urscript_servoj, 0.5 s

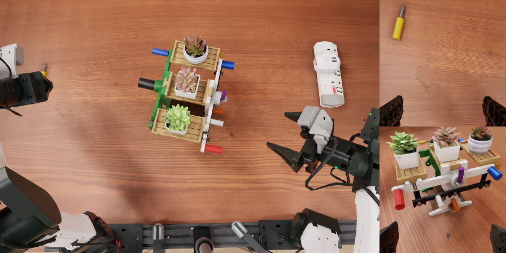R joints -21 51 45 -57 -63 -61, 212 -171 237, 51 76 -41, 83 -56 1, 76. L joints 30 95 80 -54 21 20, 355 391 174, 47 -14 -87, 7 -98 19, 64. Camera 27 19 880, 30 0 -95, -3 -100 -1
servoj([-0.3603, 0.8965, 0.7887, -1.0018, -1.1018, -1.0712]) # right
rq_move(44) # right
servoj([0.5256, 1.6569, 1.3908, -0.9431, 0.3623, 0.3575]) # left
rq_move(76) # left

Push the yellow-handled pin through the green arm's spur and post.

servoj([0.5744, 1.8472, 1.4401, -0.7922, 0.3307, 0.5083]) # left
rq_move(75) # left
